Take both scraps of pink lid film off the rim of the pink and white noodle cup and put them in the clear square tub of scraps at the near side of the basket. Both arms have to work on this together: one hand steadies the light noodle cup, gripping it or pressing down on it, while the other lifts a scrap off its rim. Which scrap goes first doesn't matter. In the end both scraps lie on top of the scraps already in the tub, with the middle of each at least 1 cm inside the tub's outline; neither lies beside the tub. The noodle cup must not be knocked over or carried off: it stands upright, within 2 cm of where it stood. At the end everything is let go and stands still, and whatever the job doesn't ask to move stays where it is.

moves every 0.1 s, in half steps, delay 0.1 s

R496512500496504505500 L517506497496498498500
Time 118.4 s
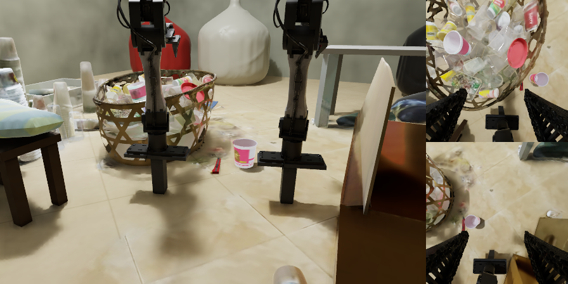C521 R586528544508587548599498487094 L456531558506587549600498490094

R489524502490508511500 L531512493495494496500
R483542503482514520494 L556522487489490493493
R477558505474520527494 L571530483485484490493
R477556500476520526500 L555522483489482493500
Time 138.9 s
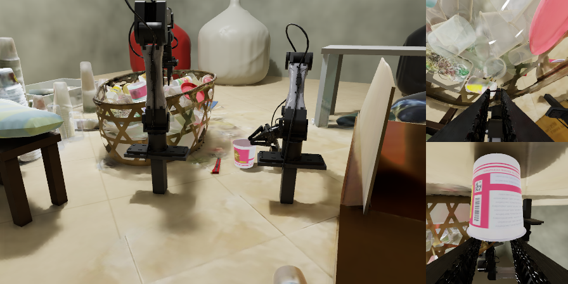C521 R541613549406534493507500400049 L456559555500600507600500503019

R502518492500494493500 L441478484509514499500
R502518492500494493500 L423478486510512501500
R502518492500494493500 L442478489510510501500
R502520492500494493500 L445480494510514501500
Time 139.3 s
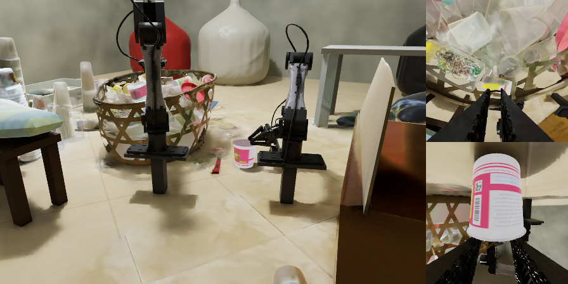C521 R541613549406534493507500400049 L444559554500600507600500501019

R502518492500494493500 L438484498510514501500
R502518492500494493500 L418486500511512503500
R502518492500494493500 L436486506511512503500
R502518492500494493500 L439496516511514503500
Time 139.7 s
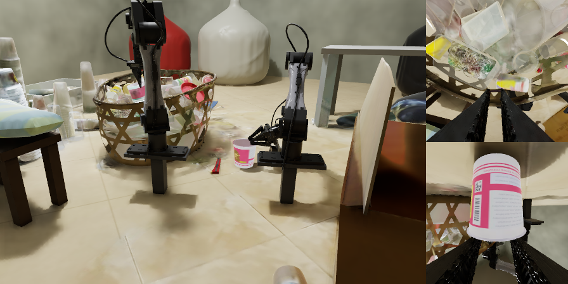C521 R541613549406534493507500400049 L434560551500600505600501498019

R502518492500494493500 L435504523512514504500
R502518492500494493500 L429508526512510504500
R502518492500494493500 L430524528511508503500
R502518492500494493500 L441532531509508504500
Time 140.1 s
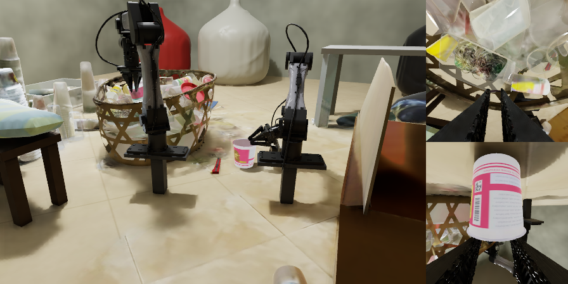C521 R541613549406534493507500400049 L424565551501600502600500495019

R502518492500494493500 L455526530509508504500
R502518492500494493500 L463530525507506500500
R502518492500494493500 L472532519507504500500
R502518492500494493500 L474532516504502500500
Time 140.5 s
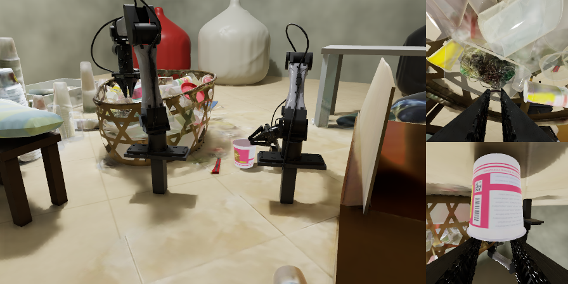C521 R541613549406534493507500400049 L418572554501600502600499492019

R502518492500494493500 L478528513
R502518492500494493500 L479518512505502501500
R502518492500494493500 L483512510507502500500
R502518492500494493500 L485510509507500500500
